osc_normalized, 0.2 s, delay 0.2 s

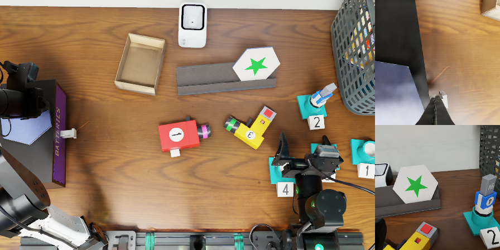R 243 -256 182, 100 -4 -8, -4 -100 -4, 98. L 336 385 146, 31 -30 -90, -4 -95 30, 0. Camera 26 34 900, 33 -2 -94, 0 -100 2

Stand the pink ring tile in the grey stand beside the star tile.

[0.000, 0.000, 0.000, 0.000, 0.000, 0.000, -1.00, -0.044, 0.126, -0.004, 0.041, 0.049, 0.075, 1.00]
